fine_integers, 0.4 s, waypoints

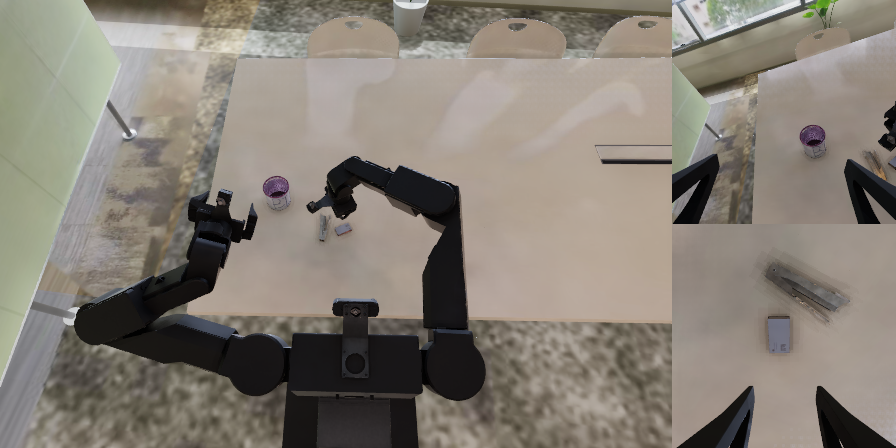R 492 40 126, 2 0 -100, 90 43 2, 45. L 340 295 422, 95 -2 -32, -12 -94 -32, 100. Camera -128 15 1173, 48 3 -88, 2 -100 -2
49195,4029,12599,16742,26389,169,4475,33978,29518,42158,-23748,4305,-17020,9952

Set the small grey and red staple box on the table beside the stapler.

49004,3472,12764,16772,26432,179,4598,33978,29518,42157,-23748,4305,-17020,9933
